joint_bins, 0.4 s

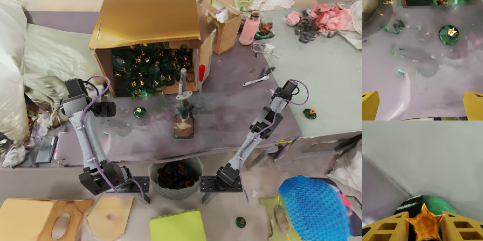R joints -40 161 138 -11 0 0, 548 -689 31, 63 -53 -57, -65 -76 0, 26. L joints 24 72 84 -73 12 21, 269 312 285, 52 0 -85, 1 -100 0, 75. Camera -192 -19 1002, 49 -2 -87, -1 -100 1

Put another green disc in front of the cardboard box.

131 71 39 157 121 123 0 128 128 128 128 128 128 206
